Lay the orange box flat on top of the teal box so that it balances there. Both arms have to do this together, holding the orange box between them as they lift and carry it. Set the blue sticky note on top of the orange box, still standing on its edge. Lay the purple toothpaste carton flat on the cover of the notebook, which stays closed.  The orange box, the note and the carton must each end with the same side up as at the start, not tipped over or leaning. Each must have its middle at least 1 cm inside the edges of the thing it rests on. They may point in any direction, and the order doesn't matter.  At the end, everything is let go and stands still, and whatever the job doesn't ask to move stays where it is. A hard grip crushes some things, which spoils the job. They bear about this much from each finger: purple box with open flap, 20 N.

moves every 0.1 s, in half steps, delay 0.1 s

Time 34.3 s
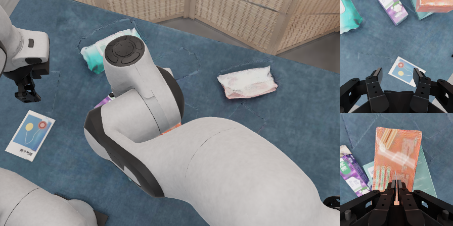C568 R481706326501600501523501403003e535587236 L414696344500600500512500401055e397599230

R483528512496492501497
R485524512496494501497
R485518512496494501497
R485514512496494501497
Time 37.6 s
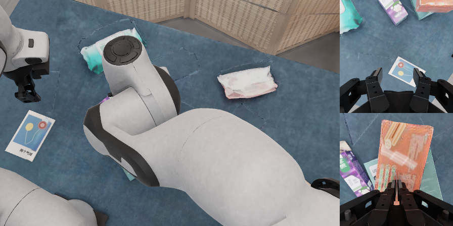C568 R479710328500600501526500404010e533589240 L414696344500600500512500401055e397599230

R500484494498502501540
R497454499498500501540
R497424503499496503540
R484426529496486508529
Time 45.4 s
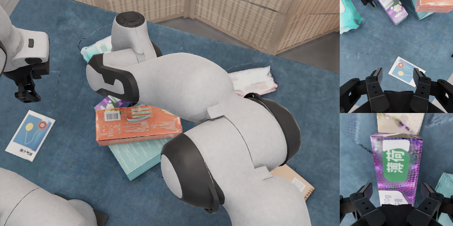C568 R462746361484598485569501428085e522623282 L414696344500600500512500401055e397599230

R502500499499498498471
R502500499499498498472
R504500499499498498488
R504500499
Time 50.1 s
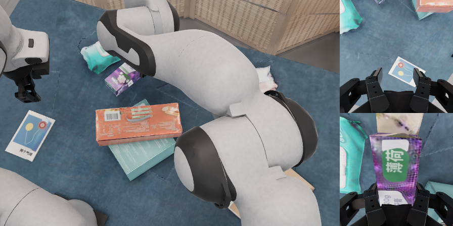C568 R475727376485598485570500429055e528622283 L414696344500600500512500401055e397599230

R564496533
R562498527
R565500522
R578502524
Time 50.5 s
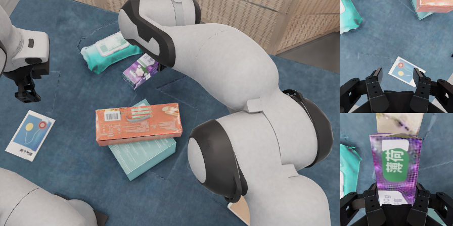C568 R487726381484598485570500429055e533622284 L414696344500600500512500401055e397599230

R566500520
R574500513
R578498505
R588498497
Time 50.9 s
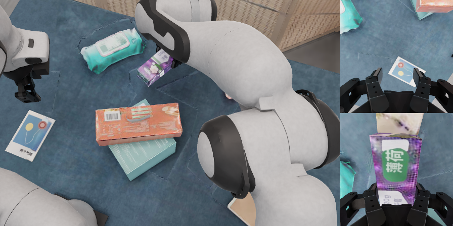C568 R498726384484598485570500429055e537621285 L414696344500600500512500401055e397599230

R571498492
R575496479
R577496465501498497500
R584496456
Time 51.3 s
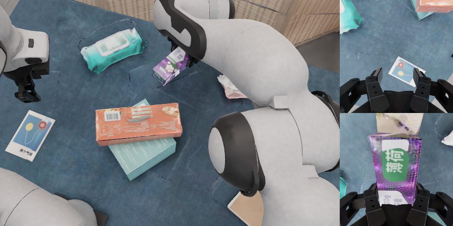C568 R509726384484597484570500429055e542620284 L414696344500600500512500401055e397599230

R567496462
R567496456
R564498446
R569500436
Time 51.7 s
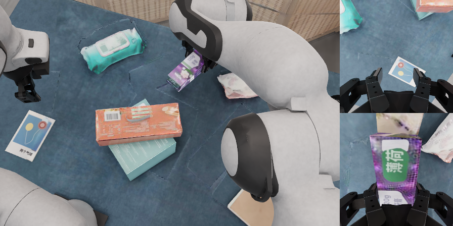C568 R520726378485597483571499430055e546615281 L414696344500600500512500401055e397599230

R555500445
R555498437
R553496431
R553498421
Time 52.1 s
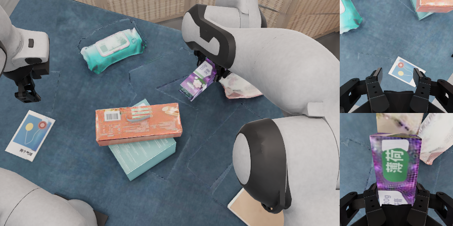C568 R529727371486598483572498431055e548609275 L414696344500600500512500401055e397599230

R543498435
R541496429505504502500
R539496423505504502500
R540496414505504502500
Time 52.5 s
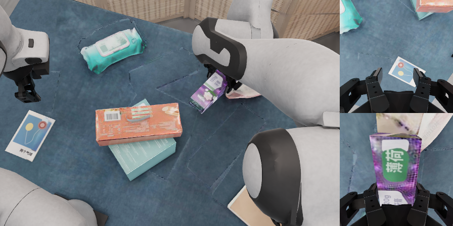C568 R536727361487598482573497431055e550604269 L414696344500600500512500401055e397599230

R531496430506504504500
R532496426506506504500
R533496423506506504500
R539496415506506504500
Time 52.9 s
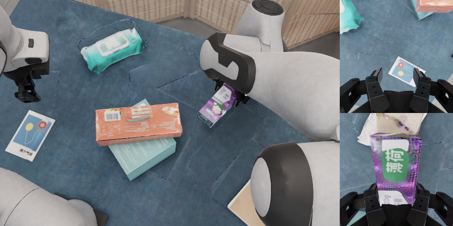C568 R542727350488598482573496432055e551599263 L414696344500600500512500401055e397599230

R531496430506506504500
R532494428508508506500
R533494423508508506500
R537496416508508504500
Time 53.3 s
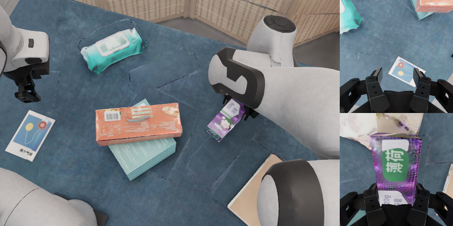C568 R547728340488598482574496433055e551594256 L414696344500600500512500401055e397599230

R531496430506508504500
R530494428508508504500
R532494428508506504500
R538496419508506504500
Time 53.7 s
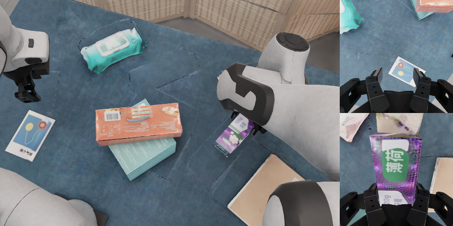C568 R552728329488598481574496433055e551591249 L414696344500600500512500401055e397599230

R530496433508508506500
R531496430508508506500
R534494427508508506500
R538496419508508504500
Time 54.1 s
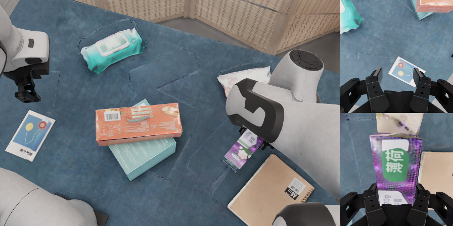C568 R557728318488597481574496433055e551588242 L414696344500600500512500401055e397599230

R530496435508508504500
R530496433510508503500
R531496430510506503500
R536496420510506503500
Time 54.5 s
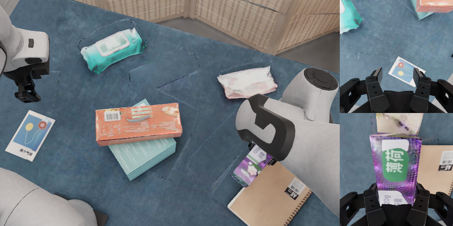C568 R563728307487597481574496433055e550586235 L414696344500600500512500401055e397599230

R530496435510506503500
R534502433509506501500
R536510431509506501500
R537518424509506501500
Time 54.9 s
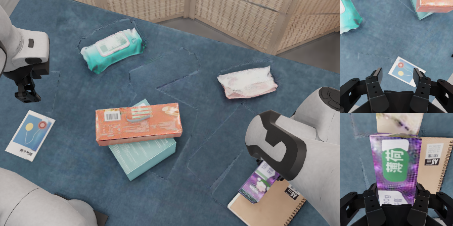C568 R567729297486597481574497433055e550585228 L414696344500600500512500401055e397599230

R534518438508506499500
R528530452508504499500
R521536468506504498500
R518542477506504498500
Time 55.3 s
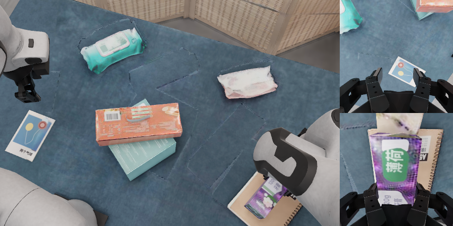C568 R571732288485597483573499432055e550585225 L414696344500600500512500401055e397599230

R515544482
R516544486
R516536490
R515534495
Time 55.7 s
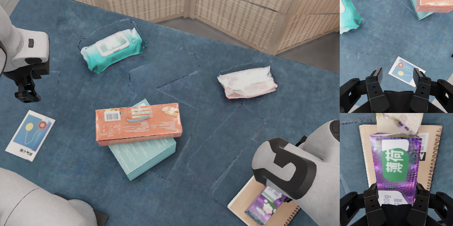C568 R572737285486598484573499432055e551585227 L414696344500600500512500401055e397599230

R513532500
R511532502
R511534502
R511534502
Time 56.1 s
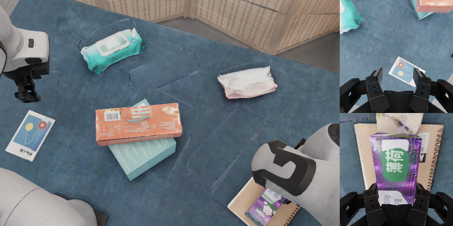C568 R573739284486598483574499432055e552585230 L414696344500600500512500401055e397599230

R510532503
R510526503503506501500
R508520506503506501500
R509514508504506501500
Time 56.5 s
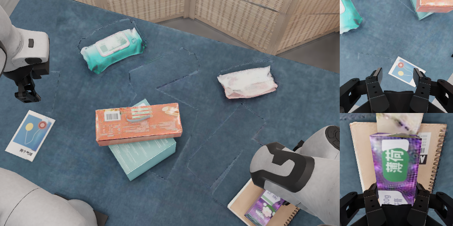C568 R573742283486598483574498433055e553586233 L414696344500600500512500401055e397599230

R510512509504506501500
R510510509504506501500
R509510508504506501500
R509510508504508501500
R509510508504508501500
R509510508504508501500
R509510508504508501500
R509510508504508501500
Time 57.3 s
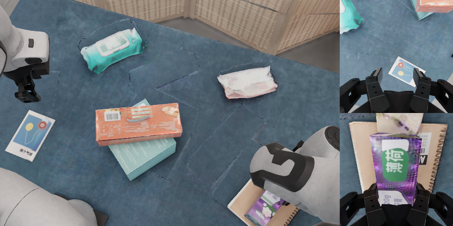C568 R573742284487598483574499433055e554586234 L414696344500600500512500401055e397599230

R506510506503506501500
R503510503
R499508503
R498504505
